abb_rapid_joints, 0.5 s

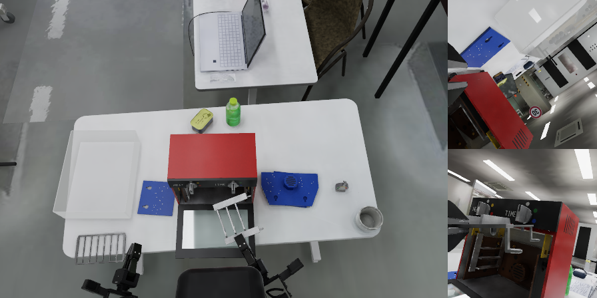R joints 15 -45 65 -123 -90 -47 13, 300 -62 211, 90 44 7, 15 -16 -98, 4. L joints 35 46 -29 -101 90 -41 -24, 316 288 92, 97 -24 -5, -11 -60 79, 16. Camera 49 -25 1329, 45 0 -89, -5 -100 -2
T_ROB_R: MoveAbsJ [14.6,-45.0,65.1,-123.1,-90.1,-47.0,12.7], vmax, fine, tool0;
T_ROB_R: g_MoveTo 4.1;
T_ROB_L: MoveAbsJ [35.5,46.0,-29.5,-100.8,90.1,-40.9,-23.6], vmax, fine, tool0;
T_ROB_L: g_MoveTo 15.7;

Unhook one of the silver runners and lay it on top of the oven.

T_ROB_R: MoveAbsJ [17.1,-48.9,61.2,-133.0,-85.3,-48.3,7.4], vmax, fine, tool0;
T_ROB_R: g_MoveTo 0.0;
T_ROB_L: MoveAbsJ [29.3,41.8,-34.1,-100.2,68.7,-43.9,-4.8], vmax, fine, tool0;
T_ROB_L: g_MoveTo 15.0;
